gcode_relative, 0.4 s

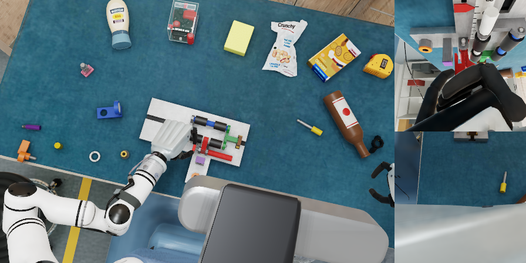R 334 -421 191, 4 58 -82, 100 -6 0, 26, tips -31 81 134, -35 121 133, -30 80 72, -46 83 67, -64 89 60. L 346 44 95, -6 -75 -66, 100 -9 2, 16, tips 33 84 132, 38 116 130, 32 81 71, 49 85 65, 65 90 57. Camera 194 1 1125, 19 4 -98, 20 -98 0

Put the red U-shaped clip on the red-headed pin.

T1 G91 G1 X0.0 Y0.0 Z0.0 A0.0 B0.0 C0.0 S30.1
T2 G91 G1 X3.2 Y-2.1 Z-13.2 A-0.4 B0.3 C0.7 S0.0
